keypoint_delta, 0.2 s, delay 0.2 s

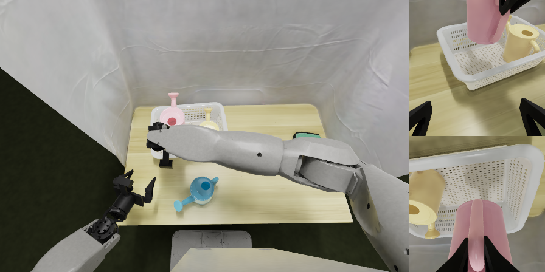R -115 693 328, 2 91 41, -100 1 4, 15. L -218 734 190, 31 36 88, 95 -2 -33, 89. Base. Head 0 64. Camera 926, 1 90 44, 100 -1 0

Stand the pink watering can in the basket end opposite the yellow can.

R478500500484500501515499500 L479507487508493497502492505 B500500500
